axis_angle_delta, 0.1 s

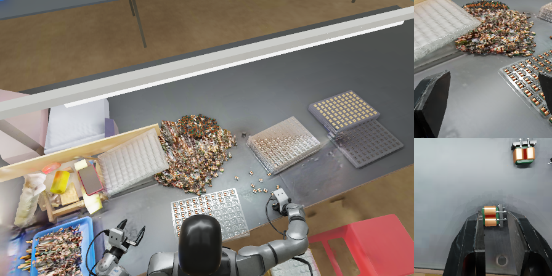R 283 -342 16, 44 21 -87, 41 -91 -1, 20. L 159 285 182, 90 -35 -25, -34 -94 9, 80. Camera -87 -10 1133, 57 0 -82, -1 -100 -1

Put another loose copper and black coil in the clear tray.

right position: 0.2 0.7 1.7; rotation: -0.07 -0.62 -0.78 0.5; gripper: 0.0
left position: 0.0 0.0 0.0
